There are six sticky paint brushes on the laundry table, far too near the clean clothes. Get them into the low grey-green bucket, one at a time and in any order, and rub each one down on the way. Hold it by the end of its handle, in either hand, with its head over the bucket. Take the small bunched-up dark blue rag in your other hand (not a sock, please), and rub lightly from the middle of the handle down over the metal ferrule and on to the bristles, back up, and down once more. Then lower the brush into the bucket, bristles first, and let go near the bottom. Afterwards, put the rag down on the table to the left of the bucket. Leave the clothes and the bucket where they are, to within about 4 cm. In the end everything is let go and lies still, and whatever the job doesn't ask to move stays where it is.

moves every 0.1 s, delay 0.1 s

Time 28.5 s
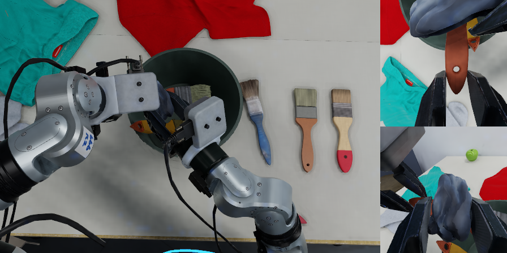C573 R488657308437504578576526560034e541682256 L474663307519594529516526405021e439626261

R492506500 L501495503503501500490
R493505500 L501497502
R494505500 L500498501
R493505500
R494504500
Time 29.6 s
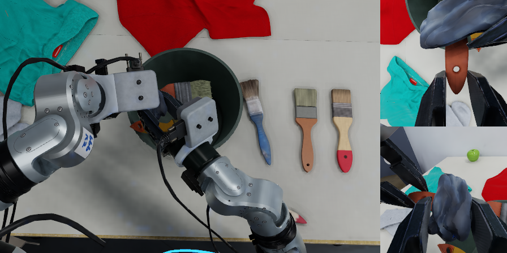C573 R486659309438502578576526560034e541684254 L474661307519593532516529406021e439626261

R498503499
R499502499
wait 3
R503501500 L501500500500501498490
R506502501 L501500500501501496490
R514504503 L501500500501501494490
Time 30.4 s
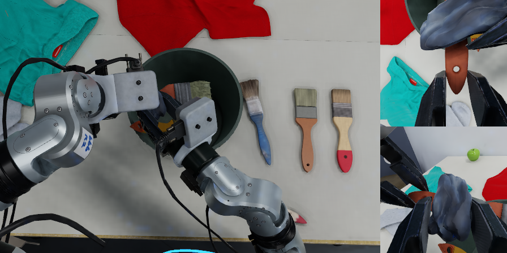C573 R485659309437503578575526560034e541684254 L474662307520593531515529405021e439626261

R522505505 L501499501502501494490
R531507509 L500498501502501494490
R535508510 L500499501502502494490
R535507510 L500500500501502494490
R534505509 L500501501501501494490
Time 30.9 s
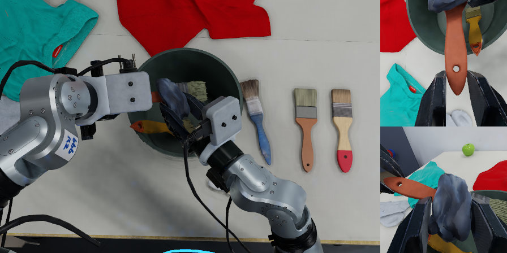C573 R496665310436506577575526560034e549685251 L474661307529590532515529405021e436628259

R531503510502501502490 L500500500501501494490
R529503511502502502490 L499501500501501494490
R521499508503502502490 L499501500501501494490
R515496507503502502490 L500502500500501494490
R505491504503502501490 L500502500500502494490
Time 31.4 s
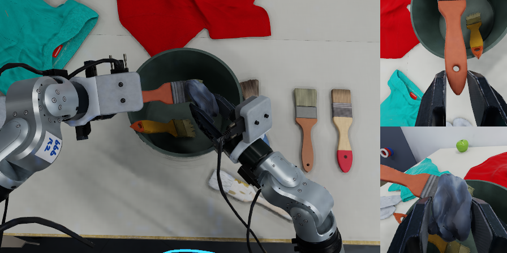C573 R506669312435506576574528561034e557685246 L474661308537587534515530406020e433630257

R499490502502502501490 L500502500500502494490
R489488498502502501490 L500501500500501494490
R480486494 L501501500500501494490
R471484491 L501501500500501493490
R468484490 L500502500500501493490
